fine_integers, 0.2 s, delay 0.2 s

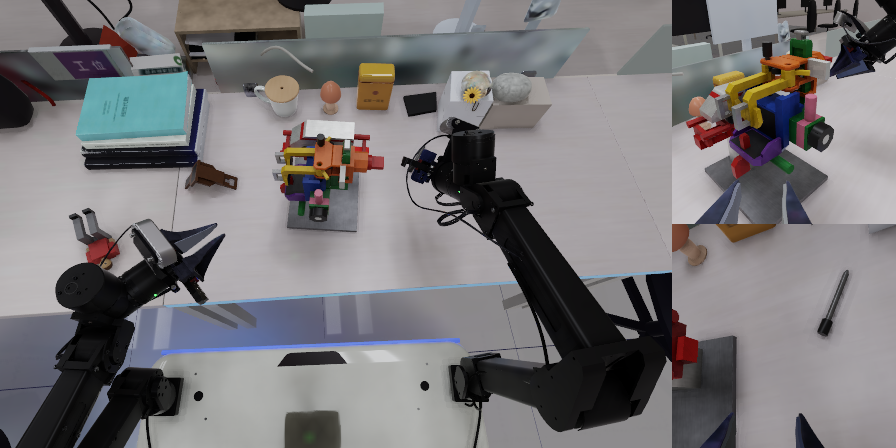R 414 -237 178, 69 16 -71, -17 -91 -37, 31. L 251 158 248, 63 -77 -4, -77 -63 -2, 22. Camera 32 -29 793, 39 -3 -92, -4 -100 1
41367,-23673,17831,-26248,4366,-10122,3139,25118,15848,24819,17347,-8455,16780,2205

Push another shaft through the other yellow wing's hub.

44008,-24398,14709,-27703,6226,-8943,3036,24478,16106,24923,16909,-7964,17113,2230
